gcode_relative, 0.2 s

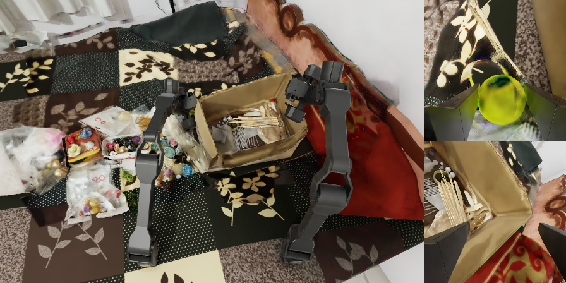R 486 -275 311, 73 25 -64, 67 -42 61, 83. L 611 105 70, 46 -46 -76, -89 -27 -38, 50. Camera -129 18 975, 53 0 -85, -2 -100 -1

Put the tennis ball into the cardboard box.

T1 G91 G1 X0.0 Y0.0 Z0.0 A0.0 B0.0 C0.0 S82.0
T2 G91 G1 X-10.4 Y10.4 Z39.4 A1.5 B-1.4 C1.2 S43.4
